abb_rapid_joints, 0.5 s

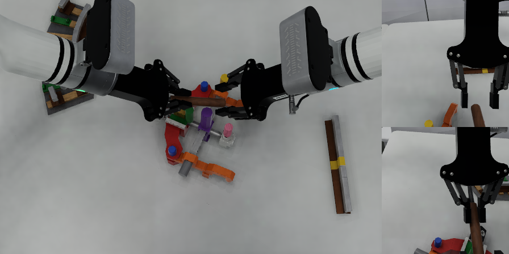R joints 48 84 53 63 -66 57 -80, 388 -40 177, 6 71 -70, 100 0 9, 33. L joints -68 -75 -8 -63 8 -38 108, 388 25 177, 7 -71 -70, -100 -2 -8, 12. Camera 110 14 790, 35 0 -93, 0 -100 0
T_ROB_R: MoveAbsJ [47.8,84.2,52.7,63.0,-66.3,56.8,-80.4], vmax, fine, tool0;
T_ROB_R: g_MoveTo 33.2;
T_ROB_L: MoveAbsJ [-67.9,-75.3,-7.7,-63.2,7.7,-37.7,107.6], vmax, fine, tool0;
T_ROB_L: g_MoveTo 12.3;

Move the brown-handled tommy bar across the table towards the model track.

T_ROB_R: MoveAbsJ [46.2,78.9,54.5,66.2,-64.4,59.6,-79.9], vmax, fine, tool0;
T_ROB_R: g_MoveTo 34.3;
T_ROB_L: MoveAbsJ [-52.2,-61.4,-12.1,-87.6,6.3,-18.4,110.3], vmax, fine, tool0;
T_ROB_L: g_MoveTo 0.0;
